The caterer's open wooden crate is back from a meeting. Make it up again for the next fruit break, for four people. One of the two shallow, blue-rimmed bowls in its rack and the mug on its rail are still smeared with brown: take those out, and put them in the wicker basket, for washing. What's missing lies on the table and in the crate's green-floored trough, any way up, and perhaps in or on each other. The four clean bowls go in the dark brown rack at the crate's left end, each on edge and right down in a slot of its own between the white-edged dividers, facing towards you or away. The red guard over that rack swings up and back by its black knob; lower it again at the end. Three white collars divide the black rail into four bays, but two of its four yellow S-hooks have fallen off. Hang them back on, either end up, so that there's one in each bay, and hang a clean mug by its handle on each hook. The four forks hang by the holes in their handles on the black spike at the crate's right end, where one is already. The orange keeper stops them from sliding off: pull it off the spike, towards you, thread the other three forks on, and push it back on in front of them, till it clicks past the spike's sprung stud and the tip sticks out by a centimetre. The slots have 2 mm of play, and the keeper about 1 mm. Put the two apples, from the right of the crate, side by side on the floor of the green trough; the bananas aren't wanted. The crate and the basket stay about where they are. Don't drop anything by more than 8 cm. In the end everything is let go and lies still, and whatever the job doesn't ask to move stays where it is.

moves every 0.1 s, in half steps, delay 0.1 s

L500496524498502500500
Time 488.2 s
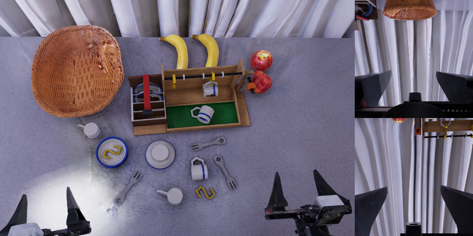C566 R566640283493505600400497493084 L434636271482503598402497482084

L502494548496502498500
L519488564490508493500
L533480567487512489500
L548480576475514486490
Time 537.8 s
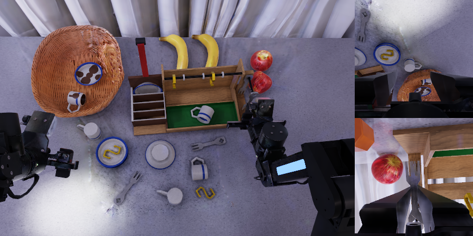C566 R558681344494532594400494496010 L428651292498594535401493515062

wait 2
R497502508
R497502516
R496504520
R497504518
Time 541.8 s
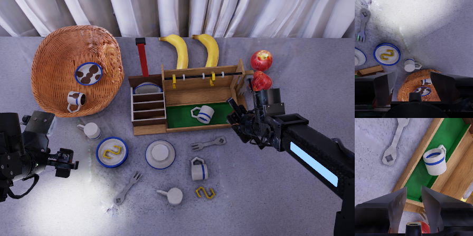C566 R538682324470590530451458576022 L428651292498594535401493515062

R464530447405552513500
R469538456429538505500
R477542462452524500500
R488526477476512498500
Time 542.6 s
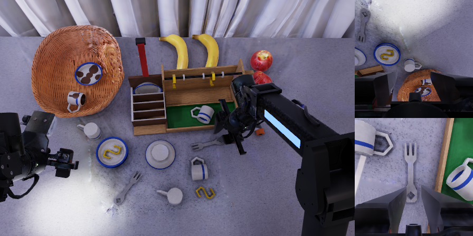C566 R531689318467594494475498597022 L428651292498594535401493515062

R503500490
R502500494
hold
hold
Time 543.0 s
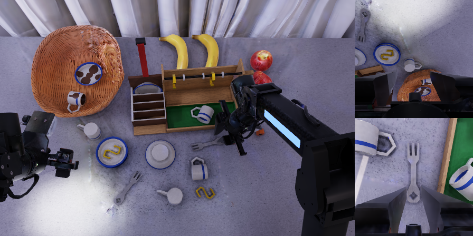C566 R531689316468594492475500597022 L428651292498594535401493515062

hold
hold
R494518500
R488534497
R484540497
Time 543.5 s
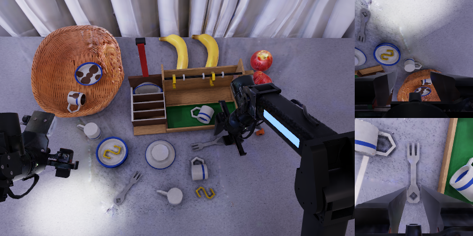C566 R530692316468594492475500597022 L428651292498594535401493515062

R486534497
R488528501
R490526499
R494518500
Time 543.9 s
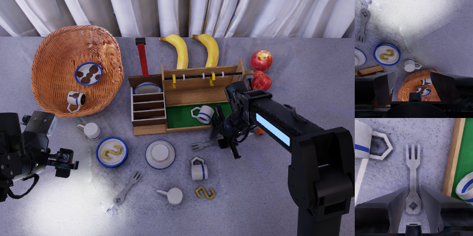C566 R528697316468594492475500597022 L428651292498594535401493515062

R498508500
hold
hold
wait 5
R498504498502500498478
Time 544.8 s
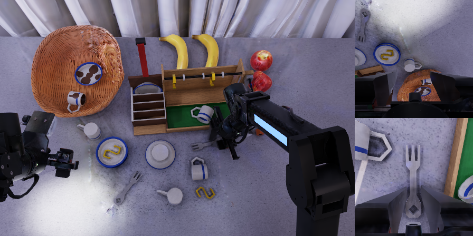C566 R528698316468594492475500597022 L428651292498594535401493515062

R498504500502500498478
R500504504502500498490
R502504504502500498492
R502504502502500498492
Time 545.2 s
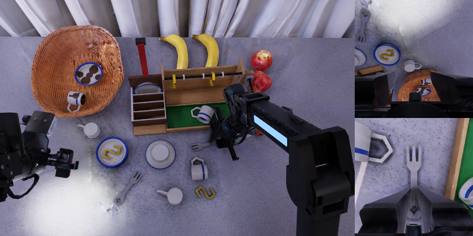C566 R527698315468594492476500597009 L428651292498594535401493515062

R502504502502500498492
R502502502
R502502502
R502504502
R502504502
R502502502
R502504502
R502504502
R502502502
R502504502
R502478502
R500452502
R506428502510492499492
R510410507520486502492
R527424514544468499492
R541446519565452495492
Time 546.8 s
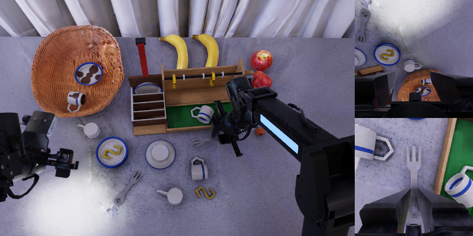C566 R529686317469595502467487594009 L428651292498594535401493515062

R550454534581442486492
R549450546590438479492
R548448550593438469492
R550448550593442461492
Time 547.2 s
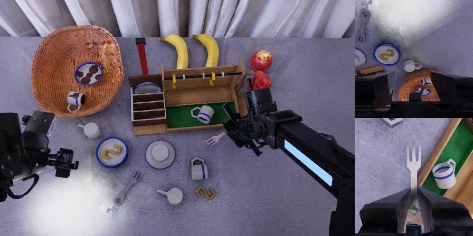C566 R540681321473588538435454560009 L428651292498594535401493515062

R550448550592448453492
R550446552592452447492
R550448552591458437492
R552450552590464431492
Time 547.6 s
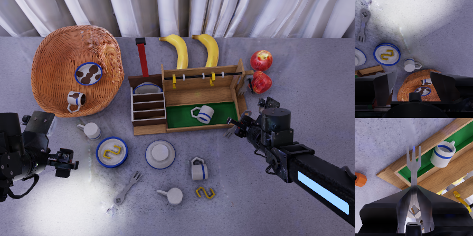C566 R550677328482566573409461513009 L428651292498594535401493515062

R544462552579474434492
R538474549569482441492
R520490550547490459492
R510500551532494476492
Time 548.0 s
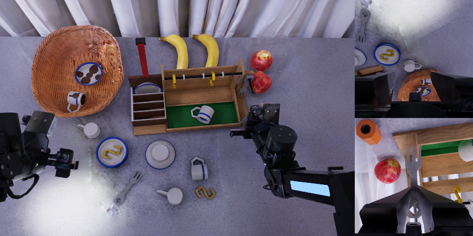C566 R558677336492540591400495493009 L428651292498594535401493515062

R499494536517496491492
R499484518510496497492
R497478510508496499492
R498482506506496500492
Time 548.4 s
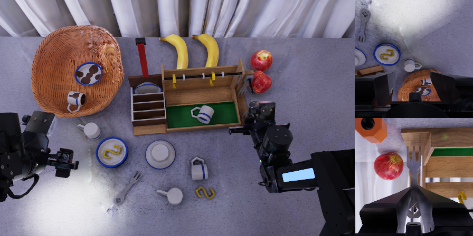C566 R558679340493535593400500493009 L428651292498594535401493515062

R498482506506496500492
R498484506506496500492
R496486506
R496488504
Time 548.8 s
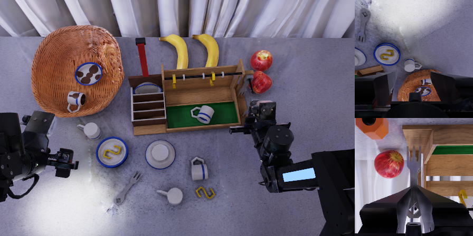C566 R559678340492534594400500492009 L428651292498594535401493515062

R498494502
hold
hold
hold
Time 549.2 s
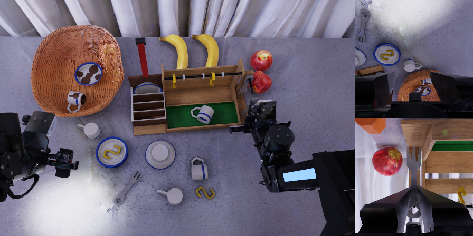C566 R558677340492533594400500491009 L428651292498594535401493515062

R499496516498502500492
R496492532
R496498522
R500506504
R500512496
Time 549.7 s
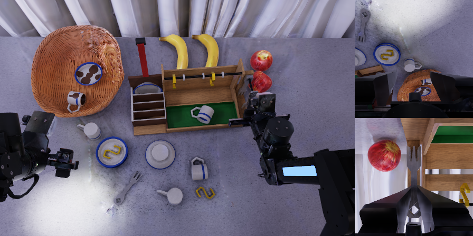C566 R558674345491532594400500491009 L428651292498594535401493515062

R500510496
R500510498
R500508498
R500508498
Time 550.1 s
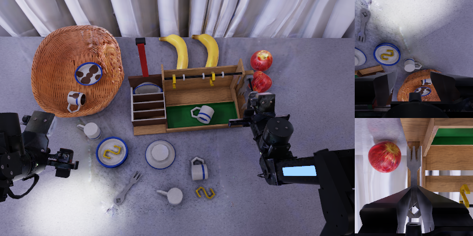C566 R558675345492533594400500491009 L428651292498594535401493515062

R500504498
hold
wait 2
R501502508
R501502518
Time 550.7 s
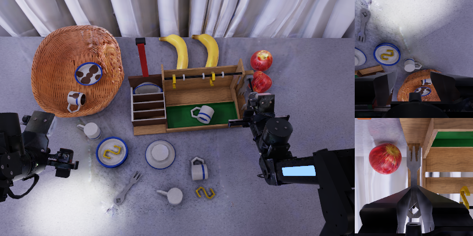C566 R558676345492534594400500492009 L428651292498594535401493515062

R500500526
R498498530
R497498536
R497498542
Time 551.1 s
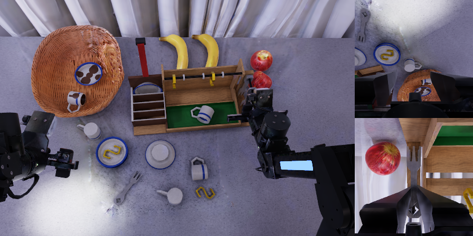C566 R557676350492533594400500492009 L428651292498594535401493515062

R499500540
R499504536
R500504520
R501502508
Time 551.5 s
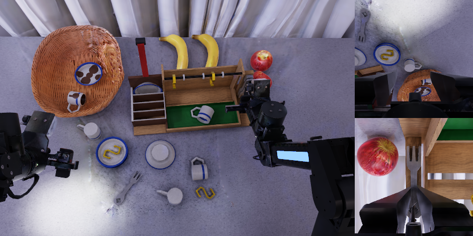C566 R556676357492534594400500492009 L428651292498594535401493515062

hold
hold
hold
hold
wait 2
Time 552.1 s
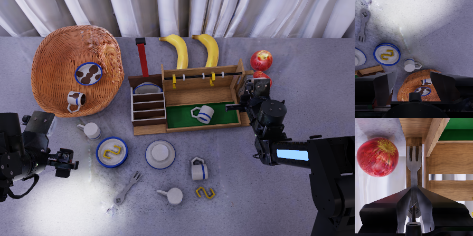C566 R557676357493534594400500492010 L428651292498594535401493515062

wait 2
R500500500500500502514 L515516491502504498500
R500500500500500500514 L527532482506510496500
R498500498500500500511 L548554472513518491489
L561568467519524487489
R500492478 L573576463523530486485
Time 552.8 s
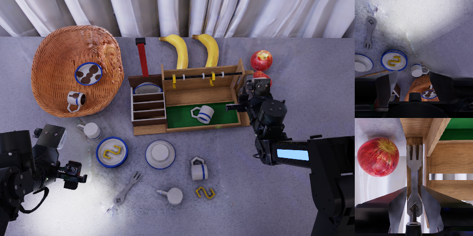C566 R557676357493534594400500492022 L436662285506592539403496523052

R501484456 L575578466527534486491
R507468430500498494500 L577576466527536486486
R510456417501494490500 L577576466529538486490
R519448405498486472500 L574572474527536488488
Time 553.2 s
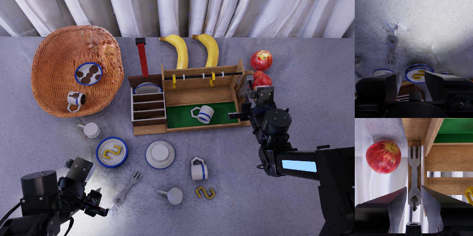C566 R558672345492536593400502491022 L450678275523585547410501543035

R528444398495478456500 L570568479527534488492
R532444392492474447500 L552550502521524492494
R531446388490472445500 L539536517516514495500
R529452388488472447500 L520512522512506497500
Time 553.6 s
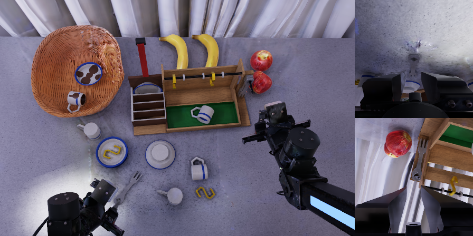C566 R564659325490540591407529478022 L460691273536579550418501557026

R526456390488472449500 L507502511506502498500
R519472411487478459500 L502496504
R513484431488482469500
R507498460491490483500
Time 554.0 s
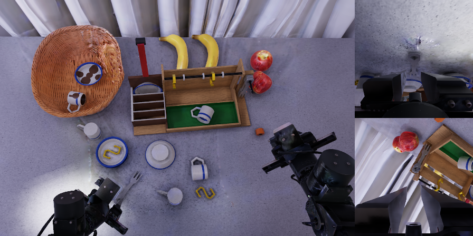C566 R569650309490547588422551464022 L461691274536577552418499558026

R501504482496494494500
R496504494
R496500496
R496498498
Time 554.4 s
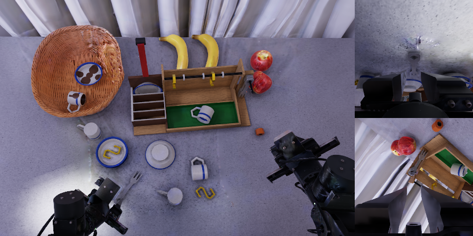C566 R569651307490549587424552462022 L461691274536577552418499558026

R498496498
hold
hold
hold
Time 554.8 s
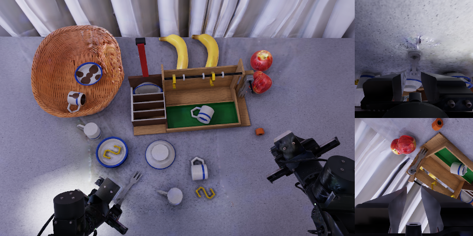C566 R569651307489548587424552461022 L461691274537577552418500558026

hold
L505516510
L513530519
L512528527
L508518529506498500500
